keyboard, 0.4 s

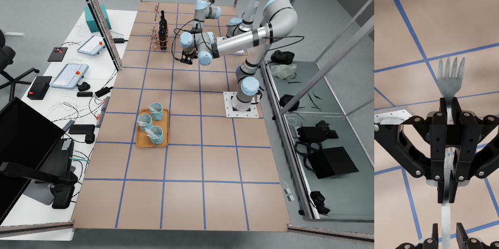R 83 811 1087, -10 94 -33, -96 0 28, 26. L 69 811 1037, 18 82 55, -95 1 30, 11. Camera 1026, 4 87 49, 100 -4 0

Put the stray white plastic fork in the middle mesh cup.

R> d18 r46 w57 z39 L> a1 r1 x11
